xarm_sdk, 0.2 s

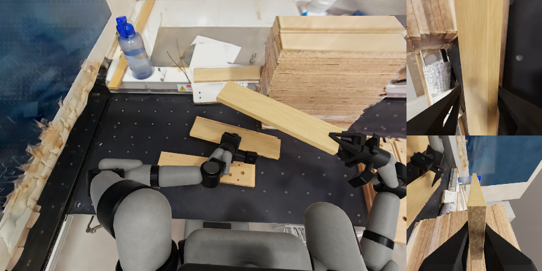R 316 -283 265, 46 89 5, 5 -8 100, 18. L 402 -32 67, 71 -36 -60, -58 17 -80, 53. Camera 43 61 738, 49 4 -87, 5 -100 -2
right.set_servo_cartesian([316.2, -282.8, 265.1, 86.9, -4.5, 152.9])
right.set_gripper_position(172)
left.set_servo_cartesian([402.2, -32.4, 66.8, -127.0, -5.2, -113.1])
left.set_gripper_position(502)

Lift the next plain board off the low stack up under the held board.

right.set_servo_cartesian([316.2, -282.9, 265.0, 86.9, -4.5, 152.9])
right.set_gripper_position(0)
left.set_servo_cartesian([396.5, -28.3, 63.9, -129.3, -5.3, -112.8])
left.set_gripper_position(317)
